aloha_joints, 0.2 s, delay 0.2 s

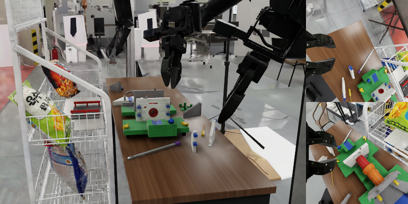R joints 130 -140 -113 -123 -154 -30 -70, 415 3 177, 19 41 -89, -69 -59 -42, 34. L joints -69 93 -80 -129 92 51 10, 364 321 168, 37 -22 -90, -51 -86 -1, 29. Camera 698 1046 438, -20 -94 -29, -98 21 0
[-1.213, 1.632, -1.402, -2.257, 1.598, 0.889, 0.183, 0.31, 2.267, -2.451, -1.976, -2.148, -2.686, -0.516, -1.226, 0.37]

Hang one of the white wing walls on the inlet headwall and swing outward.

[-1.206, 1.649, -1.409, -2.248, 1.567, 0.883, 0.153, 0.31, 2.211, -2.434, -1.864, -2.191, -2.570, -0.401, -1.202, 0.36]
